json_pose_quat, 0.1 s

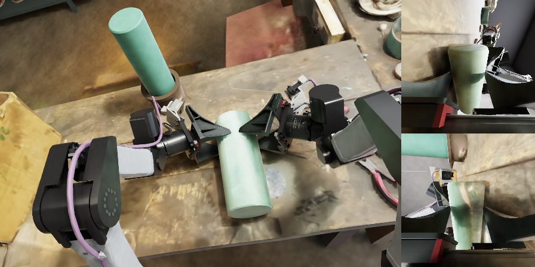R 362 -26 63, 48 83 -28, -1 -31 -95, 87. L 365 50 63, 33 -90 -29, 1 -31 95, 87. Camera 2 -5 701, 52 14 -84, -9 -97 -22
{"right": {"position": [0.362, -0.026, 0.063], "rotation": [0.568, -0.784, 0.151, -0.199], "gripper": 0.087}, "left": {"position": [0.365, 0.050, 0.063], "rotation": [0.578, 0.798, 0.102, 0.134], "gripper": 0.087}}

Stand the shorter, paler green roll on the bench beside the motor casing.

{"right": {"position": [0.350, -0.006, 0.084], "rotation": [0.598, -0.774, 0.098, -0.184]}, "left": {"position": [0.352, 0.031, 0.084], "rotation": [0.607, 0.784, 0.057, 0.114]}}
